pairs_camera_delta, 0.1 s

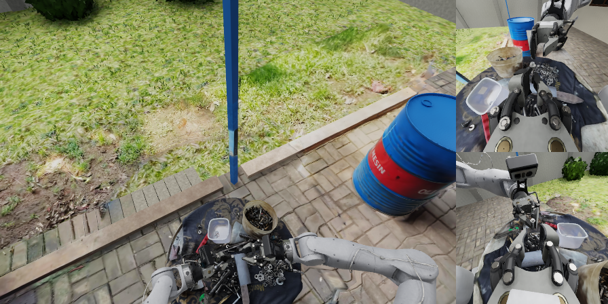R 58 380 871, -99 11 6, -4 -75 66, 23. L 6 405 889, 92 -24 32, 38 73 -56, 2. Camera 1115, 0 -61 -79

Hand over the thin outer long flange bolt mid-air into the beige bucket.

R: position x=-14 y=+4 z=+1 rotation rx=+0.5 ry=+1.4 rz=+2.0 grip=-1 | L: position x=+0 y=+0 z=+0 rotation rx=+0.1 ry=+0.1 rz=+0.0 grip=-2
